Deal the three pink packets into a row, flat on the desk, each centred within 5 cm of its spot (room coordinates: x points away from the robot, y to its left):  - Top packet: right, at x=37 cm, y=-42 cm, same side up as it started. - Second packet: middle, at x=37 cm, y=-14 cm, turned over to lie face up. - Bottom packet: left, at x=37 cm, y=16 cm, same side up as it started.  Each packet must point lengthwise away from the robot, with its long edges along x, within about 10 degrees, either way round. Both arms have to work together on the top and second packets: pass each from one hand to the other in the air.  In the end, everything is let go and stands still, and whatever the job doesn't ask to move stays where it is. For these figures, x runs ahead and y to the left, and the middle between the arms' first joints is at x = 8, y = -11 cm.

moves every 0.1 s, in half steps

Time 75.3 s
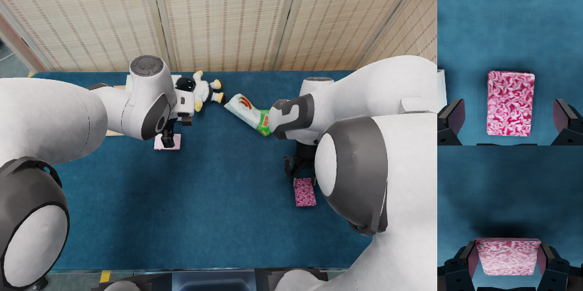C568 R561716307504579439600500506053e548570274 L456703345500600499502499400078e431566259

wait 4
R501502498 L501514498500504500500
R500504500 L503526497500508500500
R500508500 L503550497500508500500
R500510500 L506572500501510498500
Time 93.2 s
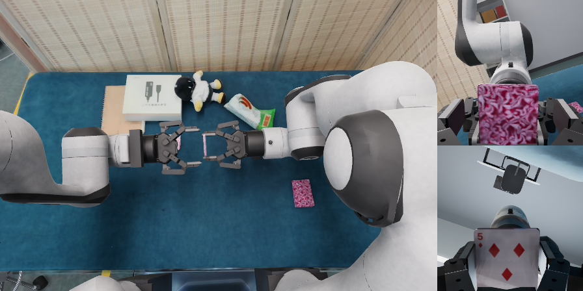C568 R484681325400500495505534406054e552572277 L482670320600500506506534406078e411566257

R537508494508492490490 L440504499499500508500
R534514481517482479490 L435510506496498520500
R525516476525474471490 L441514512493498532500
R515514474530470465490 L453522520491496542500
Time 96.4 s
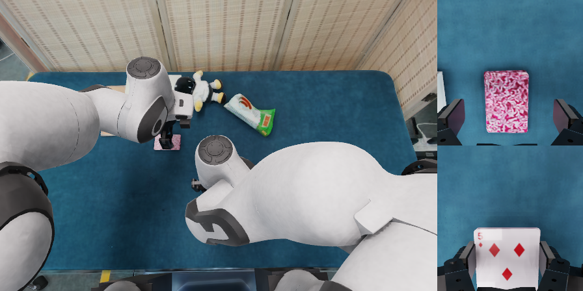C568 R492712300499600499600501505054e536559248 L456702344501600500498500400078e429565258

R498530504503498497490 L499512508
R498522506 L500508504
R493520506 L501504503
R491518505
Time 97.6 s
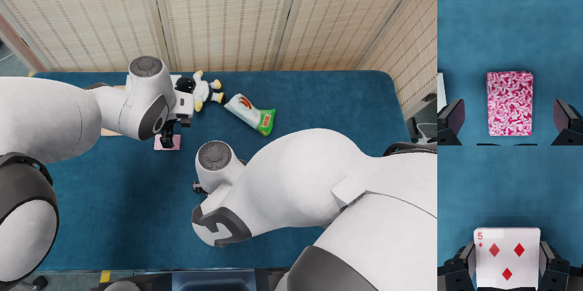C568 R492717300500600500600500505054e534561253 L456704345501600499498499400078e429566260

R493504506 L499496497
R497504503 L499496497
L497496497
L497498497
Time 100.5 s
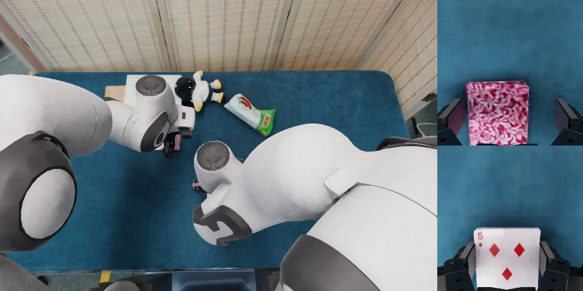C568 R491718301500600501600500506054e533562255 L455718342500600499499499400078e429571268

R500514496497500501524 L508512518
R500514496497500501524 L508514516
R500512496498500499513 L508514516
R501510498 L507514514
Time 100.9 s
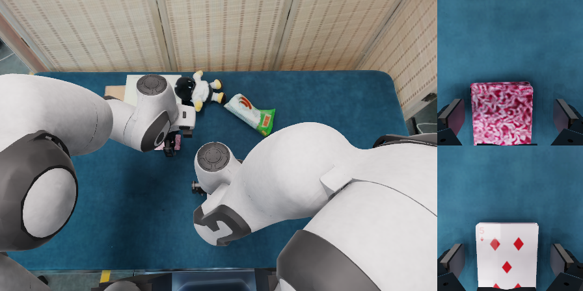C568 R492720301500600500600500506078e532563256 L456718343500600499499499400078e429572269

R500506500 L506514511
L504510506
R497498503 L501506503
R497496503
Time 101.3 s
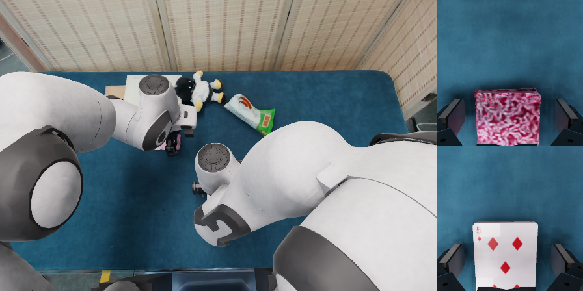C568 R492721300500600500600500506079e532563257 L456720344500600499499499400078e429573271

R497496503 L498496499
R498498504 L498494499
R499486502 L499494497
R500476500 L499494497
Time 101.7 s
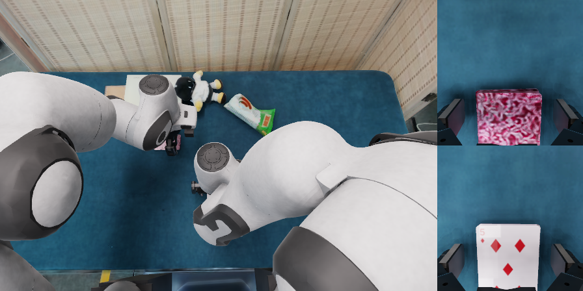C568 R491720301500600500600500506079e532563257 L456720345500600499499499400078e429573271

R506450500 L499494497
R512426496 L499494497
R523406497 L499494497
R532400496 L499494497
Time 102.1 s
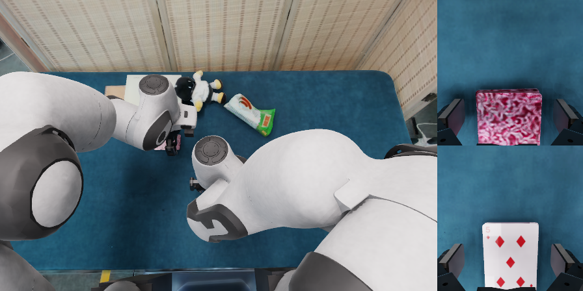C568 R491713302500600500600500505079e535560251 L456720345500600499499499400078e429573271

R540408493 L499494497
R542424487 L499496497
R540444482 L500496496
R536456480 L499498493
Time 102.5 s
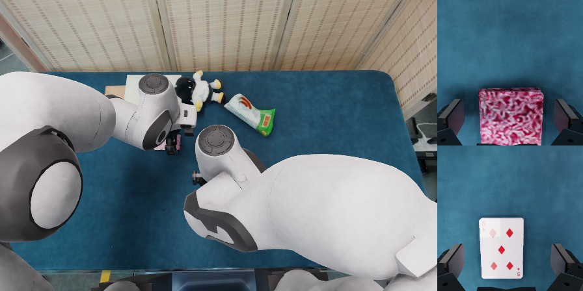C568 R494703303500600501600500505079e540557240 L456719345500600500499500400078e429573270

R534466481 L499500493
R530470484 L499500493
R528472485 L500500496
R528472485
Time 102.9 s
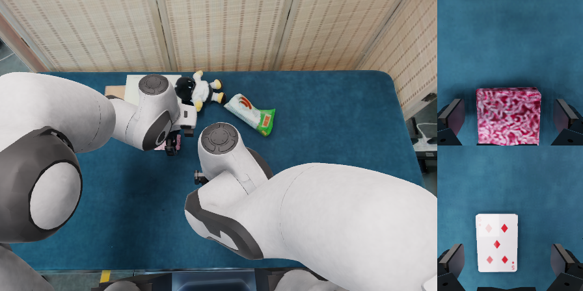C568 R495700303501600501600499505079e542556236 L456719345500600500499500400078e429573270

R528472485
R528474485
R527478487
R523484486
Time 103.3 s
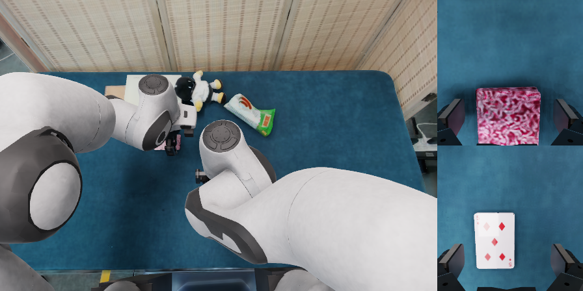C568 R496698303501600501600499505079e543555234 L456719344500600500499500400078e429573270

R521488485
R521490485
R521490485
R519490486
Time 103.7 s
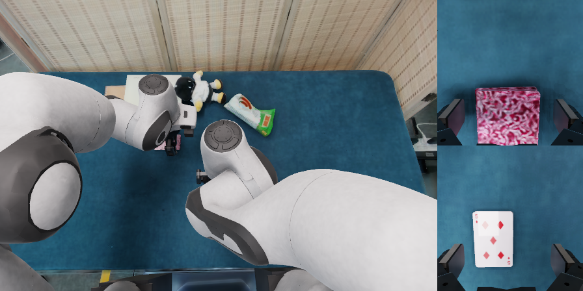C568 R497698302501600500600499505079e544555233 L456719344500600500499500400078e429573270

R518490488
R512492492
R505494493
R499498497
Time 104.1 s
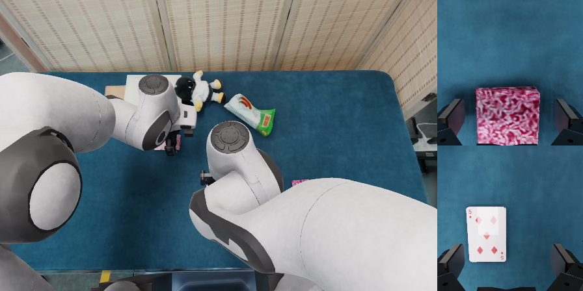C568 R499696301500600500600500505079e546555229 L456719344500600500499500400078e429573270

R496502498
R496504500
R497504503
R497504503
R497504503
R497504503
R497504503
R497504503
R497504503
R497504503
R497504503
R497504503
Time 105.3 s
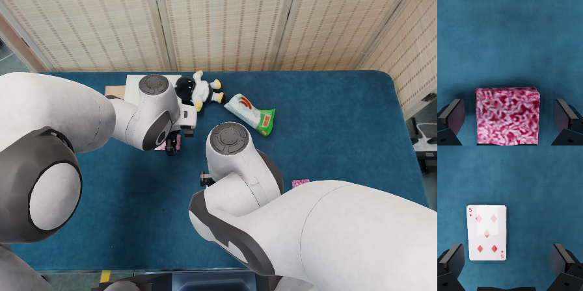C568 R499696301501600500600499506079e545555229 L456719344500600499499499400078e429573270

R497502503
R497500503
R497500503
hold
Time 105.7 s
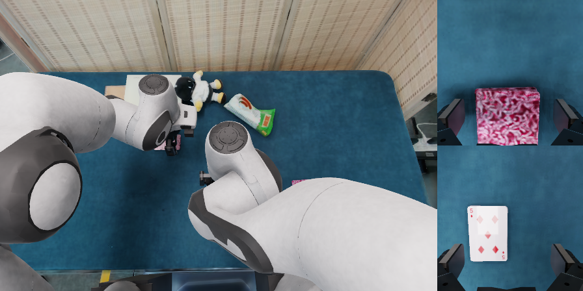C568 R499697301500600500600500506079e545555230 L456719344500600499499499400078e429573270

hold
hold
hold
L500500500500498500467
L500500500500498500467
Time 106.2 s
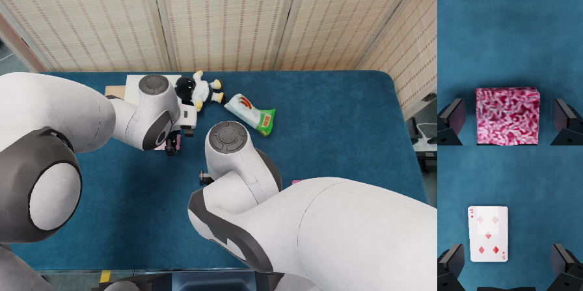C568 R499697301500600500600500506079e545555230 L456719344500600499499499400069e429573270

L500500500500500500469
L500500500500500500484
L500502500500500500492
L500502500500500500492
L500502500500500500492
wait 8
L500496500
L500488500
L501466498500496500490
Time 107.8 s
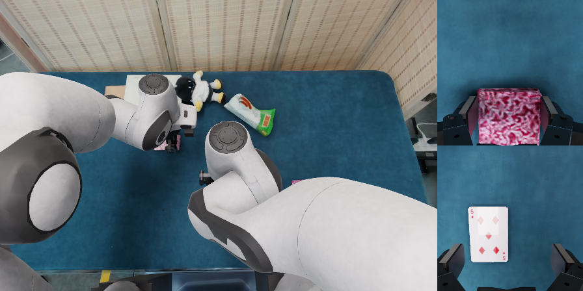C568 R499696301500600500600500506079e545555230 L456719344500600499500499400053e429572269

L500444496500492500490
L499418491500480500490
L499398487502470501490
L488402471502460501490
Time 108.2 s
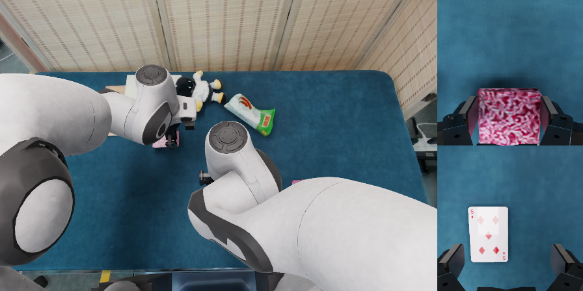C568 R499696301500600500600500506079e545555230 L457712345500600499508499400053e430569265

L478414459502454501490
L462442439502450501490
L451468430500448500490
L440484425500446500490
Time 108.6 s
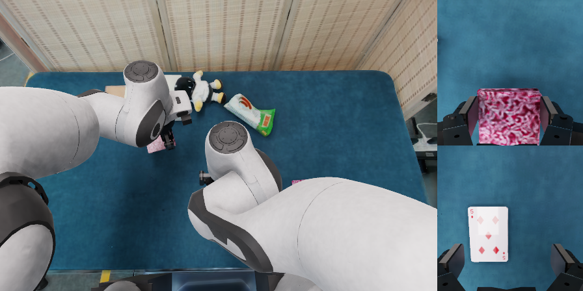C568 R499697301500600500600500506079e545555230 L453701338500600499535499406053e430563254

L434492425500446500490
L434494430503446499490
L435492432504446500490
L437492433506446500490
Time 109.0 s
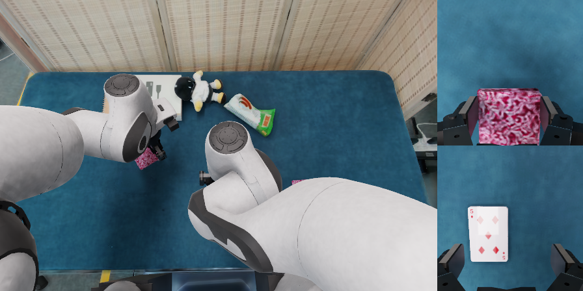C568 R499697301500600500600500506079e545555230 L444702329500600497559498420053e429560247

L438492431506446500490
L436494428506446500490
L434498425506446500490
L432502424504446500490
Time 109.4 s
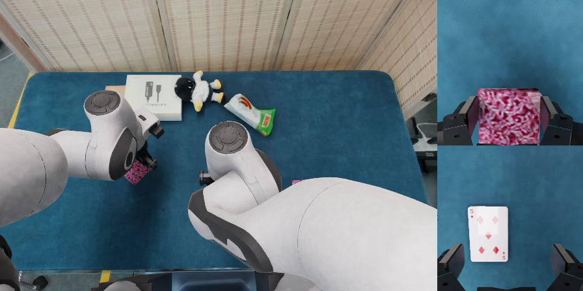C568 R499697301500600500600500506079e545555230 L436703319500600498579498439053e428558240

L432504424504446500490
L431506426506446500490
L431506426506446502490
L433508427506446502490
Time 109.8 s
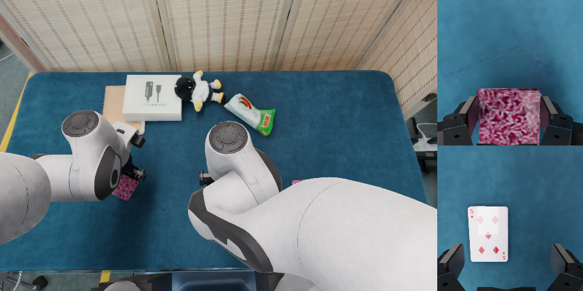C568 R499697301500600500600500506079e545555230 L426705309500600498593499463053e427556235

L436508428506448502490
L452502448506462500490
L461510458506464500490
L468516467506466500490
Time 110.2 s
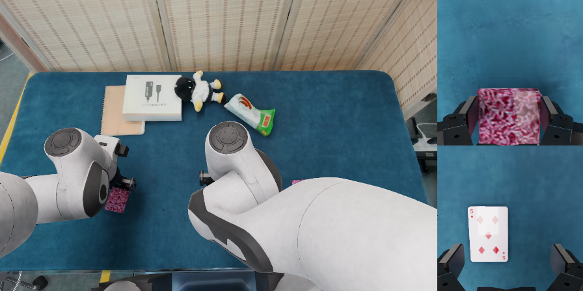C568 R499697301500600500600500506079e545555230 L419707301500600498599499484053e427556231

L476518475504472502490
L482524482504476502490
L489528491502480501490
L491532496502484501490
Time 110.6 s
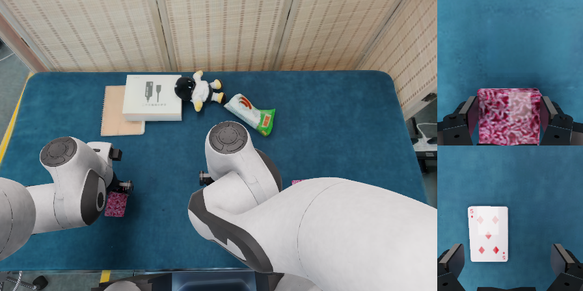C568 R499697301500600500600500506079e545555230 L417710298500600499600500497053e426556232

L494534498502488501490
L496534500502490501490
L496528500502494501490
L496526500502494501490
